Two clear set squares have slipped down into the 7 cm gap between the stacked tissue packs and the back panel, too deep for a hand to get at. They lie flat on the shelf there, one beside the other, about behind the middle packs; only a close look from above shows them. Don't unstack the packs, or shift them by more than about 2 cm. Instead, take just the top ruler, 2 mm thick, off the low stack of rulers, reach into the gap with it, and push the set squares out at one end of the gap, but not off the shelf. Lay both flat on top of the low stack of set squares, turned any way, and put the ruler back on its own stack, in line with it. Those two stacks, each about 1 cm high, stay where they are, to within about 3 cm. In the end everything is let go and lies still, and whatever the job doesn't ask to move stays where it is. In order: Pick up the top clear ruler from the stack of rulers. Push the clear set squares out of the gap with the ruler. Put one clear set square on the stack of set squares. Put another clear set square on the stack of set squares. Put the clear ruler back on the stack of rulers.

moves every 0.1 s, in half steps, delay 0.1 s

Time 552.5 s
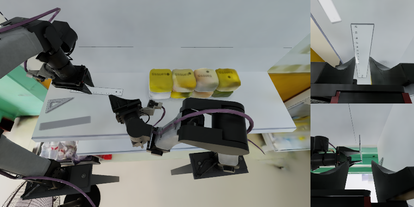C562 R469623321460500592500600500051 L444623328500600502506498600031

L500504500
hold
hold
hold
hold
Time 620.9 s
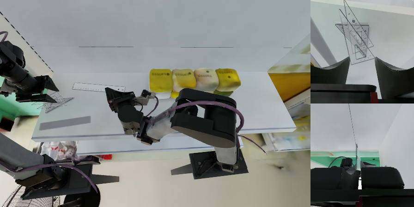C562 R463622332462500593501600501002 L398643330499600501483499598057

R493522496
R491520495
R492516498
R493502500
R495496501
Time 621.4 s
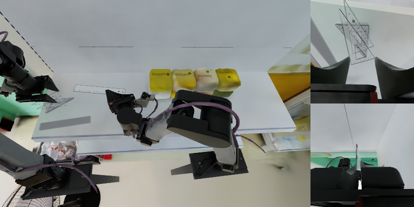C562 R462625331463501593501600500002 L398643330499600500483499598057

R497496501
hold
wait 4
L500512500
L500522500
L501528498
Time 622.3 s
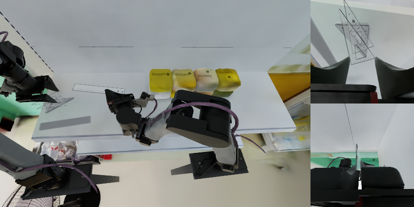C562 R462624331463500593500600500002 L398643330499600501483499598057

L503530495
L503524495
L503520495
L502520497
L502518497
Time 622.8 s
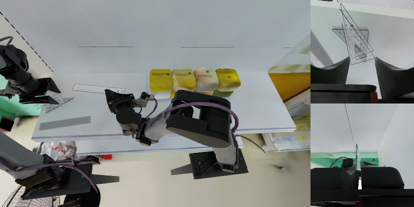C562 R462624331463500593500600500002 L398647330499600501483499598057

L503520495
L503520495
L502516497
L502512497
L502508497
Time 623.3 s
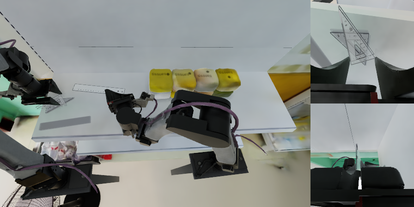C562 R462624331463500593500600500002 L398649330499600501483499598057

L502506497
L502506497
L502504497
hold
hold
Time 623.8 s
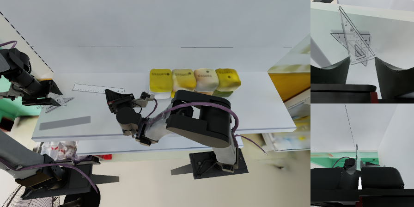C562 R462624331463500593500600500002 L398650330499600500483500598057

hold
L500500500500500500524
L500500500500500500524
L500500500500500500518
hold
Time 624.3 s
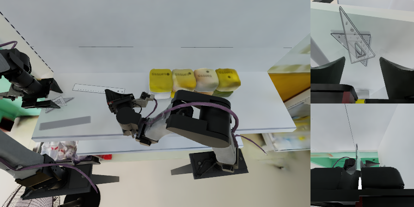C562 R462624331463500593500600500002 L398650329499600500483500598079

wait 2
L500492504
L499482506
L502450504
L506416506
L529390513508506502500
L552374518513508506500
L577366519517512506500
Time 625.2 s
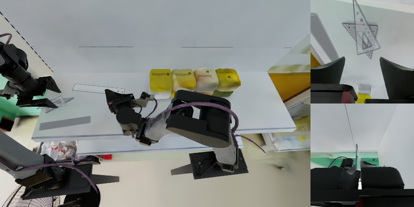C562 R462624331463500593500600500002 L403640326502600493485507599079

L586366520517512506500
L588380516516510505500
L588392514514508504500
L587412511513508501495
L584426509513508501495
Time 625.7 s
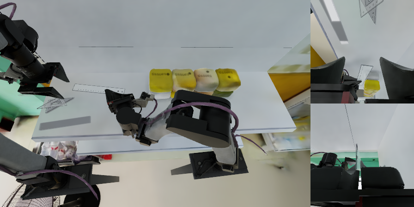C562 R462624331463500593500600500002 L420623327500600495495505600079

L560442506513504501500
L556454504512502500493
L555462503512502500493
L559466503510504499500
L541466502510502499500
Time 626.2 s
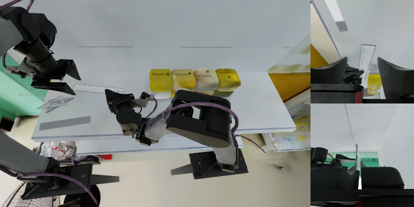C562 R462624331463500593500600500002 L432619328499600496500504600069

L533468504510502499493
L531470503510502499493
L534470502510504499500
L529472502510502499500
L526472504510502499500
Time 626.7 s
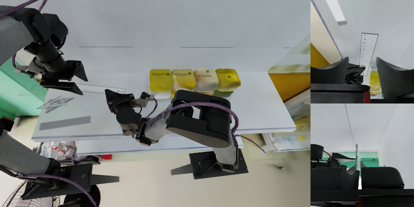C562 R462624331463500593500600500002 L439619327499600496503504600062

L524472503510502499500
L524472503510502499500
L526474504508502498500
L520474503508502498500
L513474506508502498500
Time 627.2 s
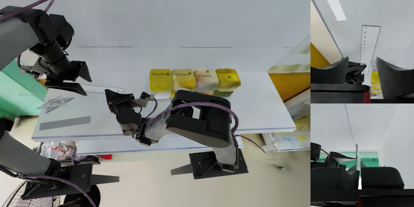C562 R462624331463500593500600500002 L442619327499600496504504600062

L510474506508502498500
L510474506508502498500
L510474506510500499500
L509474505508500498500
L507478504507500500500
L503482502505500499500
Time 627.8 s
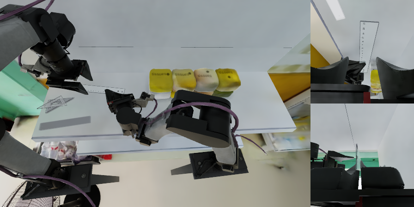C562 R462624331463500593500600500002 L443617328499600498504502600062

L502488497
L500490496
L499494497
hold
hold
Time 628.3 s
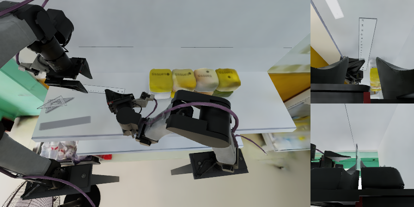C562 R462624331463500593500600500002 L444615328499600501504499600062

hold
L505514503500502500495
L506524506500504500495
L507534504
L506540501497506501500
L505538496495506501500
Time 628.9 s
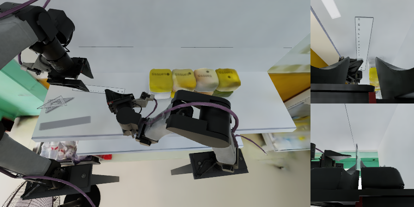C562 R462624331463500593500600500002 L445617330500600503505497600058

L503536495493504500500
L501536494493504500500
L500538496493504500500
L501540494493504500500
L501542494493504500500
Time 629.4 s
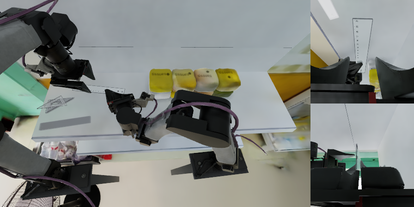C562 R462624331463500593500600500002 L445619330500600504506496600058

L500538493492504502500
L500532493492504502500
L500528493493504500500
L500528493493504500500
L500528493493504500500
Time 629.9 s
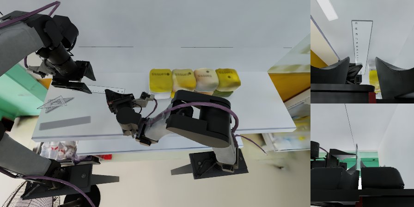C562 R462624331463500593500600500002 L445621330500600503506497600058

L500522493493504500500
L500516496495504501500
L501514498
L500512500
L500506500
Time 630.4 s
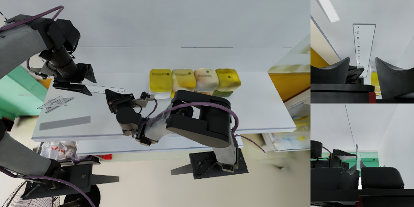C562 R462624331463500593500600500002 L445624329499600501508500600058

hold
hold
hold
L500500500500498500460
L500500500500498500460
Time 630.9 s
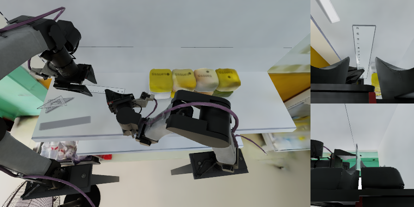C562 R462624331463500593500600500002 L445624329499600500508500600049

L500500500500498500477
L501500498500498500487
L501500498500498500487
L501500498500498500487
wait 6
R500498500500500500539
R502498501500500500539
R500498500500500500526 L499496502
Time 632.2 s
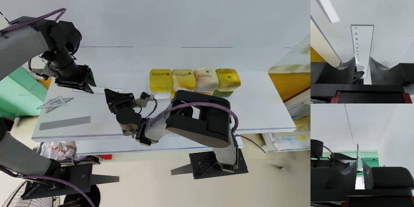C562 R462625331463501593500600500026 L445625329499600500507500600031

L498494503
L498494503
L498494503
R512498472500500500519 L498494503
R524498445500500500519 L498494503
R531498430500500500511 L498494503
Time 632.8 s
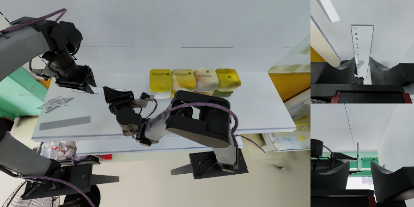C562 R462626329463501593501600499053 L445625329499600500507500600031

R543470442501502503513 L475496487501498498490
R554444458501506505513 L450498470501494498490
R552440473501506505508 L444498461501492498490
R553436483501506505509 L442506457503492499490
R556438489500504500508 L442516457504492500490
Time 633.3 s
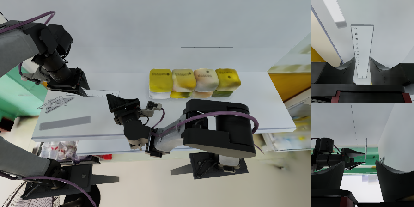C562 R469620319461500592500600500072 L439625325499600499502501600031

R556438492500504500505 L441524455500492500490
R554430493501502503509 L440530456500492500490
R554436493501502503509 L440536456503492499490
R556440492501502503505 L438540453502492501490
R541458494 L438540448500492500490
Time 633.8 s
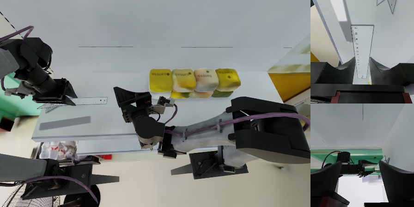C562 R479608317462501593501600500086 L426631317499600500492500600031

R524480496 L439540451500492500490
R513502498 L442538453500492500490
R510508499 L462526465
R510508499 L468522471500500500490
R510506499 L471520475502500501490
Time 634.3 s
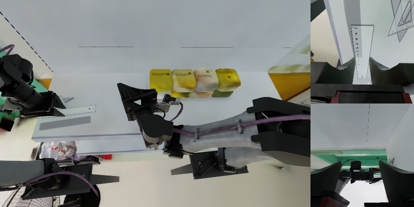C562 R482604317463500593499600500086 L414638308499600500484500599031

R508502498 L470522472500498500490
R505498499 L475518475500498500490
R503496499 L479514480
L484512483
L486512484502500501490
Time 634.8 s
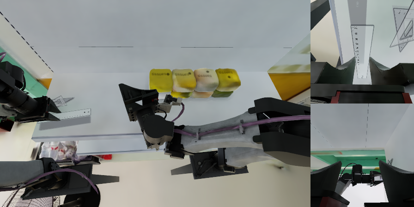C562 R483604317463500593499600500086 L409641305499600499480501598031

L488512486
L486512484
L486510484502500501490
L491508488
L496504491
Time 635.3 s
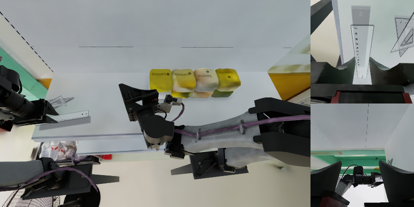C562 R483604317463500593499600500086 L407643303499600500479500598031

L499504495
L499504495
L499504495
L500504493
L499502495
hold
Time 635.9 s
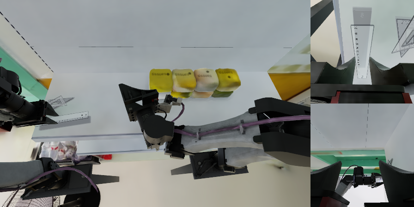C562 R483604317463500593499600500086 L407643302499600500480500598031

hold
hold
hold
L497512501
L496524500
L497528498
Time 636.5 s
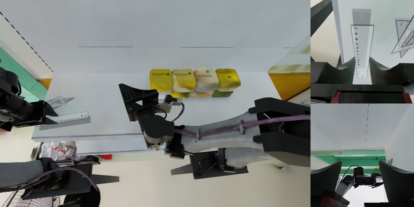C562 R483604317463500593499600500086 L406644303498600502480498598031

L499528495
L500522496495502497490
L500524496493502496490
L502526497493502496490
L502524497493502496490
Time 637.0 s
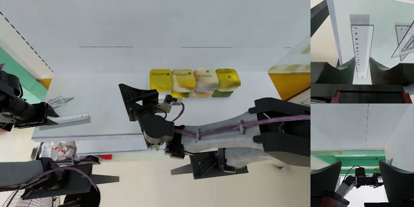C562 R483604317463500593500600500086 L405647303497600503480496598031

L503524495493500496490
L502524497495500497490
L503522495495500497490
L504516493493500496490
L503512495493500496490
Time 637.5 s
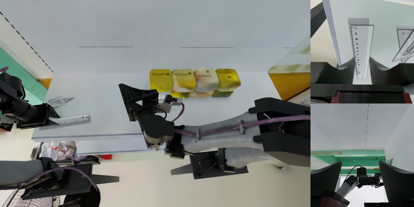C562 R483604317463500593500600500086 L405650303497600503481497598031

L503512495495500497490
L505510496495500497490
L505510496495500497490
L504508498
L503506499
hold
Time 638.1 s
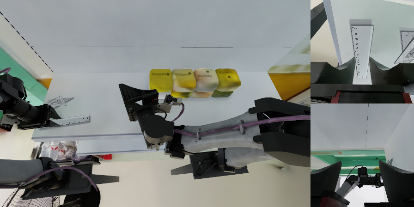C562 R483604317463500593500600500086 L405651302499600501481499598031

hold
hold
L502500501500500500539
L502500501500500500539
L500500500500500500527
